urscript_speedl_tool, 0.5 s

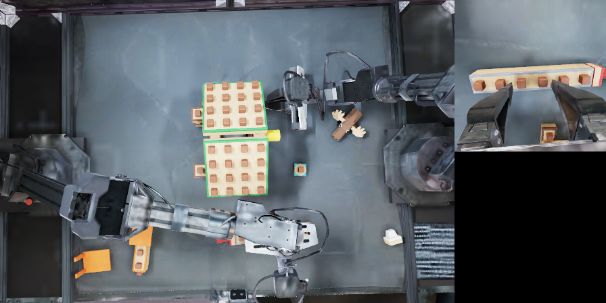R 87 844 179, -87 48 -2, 3 0 -100, 0. L 110 805 -145, 3 98 -20, -99 0 -12, 56. Camera 856, -1 100 7, 100 1 0

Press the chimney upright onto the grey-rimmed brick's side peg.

speedl(in_tool([0.000, 0.000, 0.000, 0.00, 0.00, 0.00]), a=5) # right
rq_move(255) # right
speedl(in_tool([0.001, 0.001, 0.002, 0.00, 0.00, 0.00]), a=5) # left
rq_move(32) # left
